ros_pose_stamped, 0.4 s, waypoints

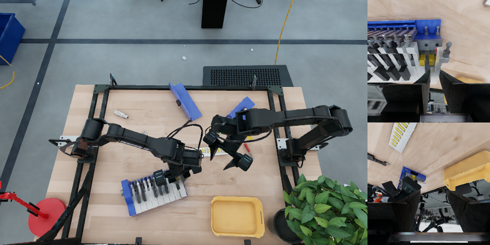R -80 -118 187, -46 37 -81, -61 -79 -1, 54. L -130 29 70, -37 -13 -92, 33 -94 0, 17. Camera -293 -2 1013, 42 2 -91, 1 -100 -2
right_pose: {position: {x: -0.0799, y: -0.1179, z: 0.1875}, orientation: {x: -0.901, y: 0.307, z: 0.288, w: 0.105}}
right_gripper: {position: 0.0544}
left_pose: {position: {x: -0.1301, y: 0.0289, z: 0.0697}, orientation: {x: 0.966, y: 0.165, z: -0.197, w: 0.033}}
left_gripper: {position: 0.0171}

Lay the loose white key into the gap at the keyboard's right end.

right_pose: {position: {x: -0.0799, y: -0.1178, z: 0.1876}, orientation: {x: -0.901, y: 0.306, z: 0.288, w: 0.105}}
right_gripper: {position: 0.0548}
left_pose: {position: {x: -0.1305, y: 0.0294, z: 0.0609}, orientation: {x: 0.966, y: 0.164, z: -0.197, w: 0.033}}
left_gripper: {position: 0.0016}
